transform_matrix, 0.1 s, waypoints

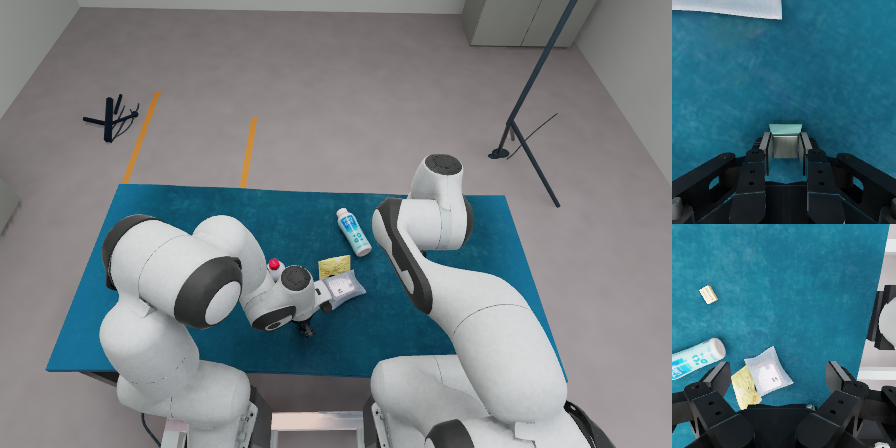R 330 -244 319, 0 1 -100, -100 -2 0, 85. L 234 41 27, -1 0 -100, -88 -47 1, 24. Camera -146 -26 1154, 56 -3 -83, -2 -100 3
right matrix: 0.023 -1.000 0.002 0.330 -1.000 -0.023 0.011 -0.244 -0.011 -0.003 -1.000 0.319; gripper: 0.085
left matrix: 0.474 -0.881 -0.007 0.234 -0.881 -0.474 0.002 0.041 -0.005 0.006 -1.000 0.027; gripper: 0.024

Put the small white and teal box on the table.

left matrix: 0.468 -0.884 0.000 0.241 -0.884 -0.468 -0.003 0.094 0.002 0.001 -1.000 0.059; gripper: 0.000
